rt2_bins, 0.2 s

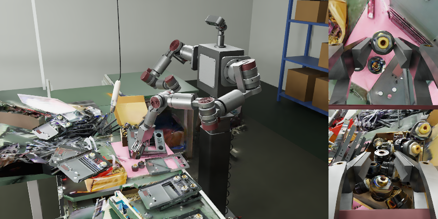R 426 -66 92, 80 34 -50, 19 -93 -33, 42. L 537 228 56, 20 -31 -93, -86 -51 -2, 36. Camera 938 1738 880, -32 -88 -34, -94 34 0

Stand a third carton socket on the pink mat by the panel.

0 134 132 124 124 127 125 130 129 129 122 131 135 126 255
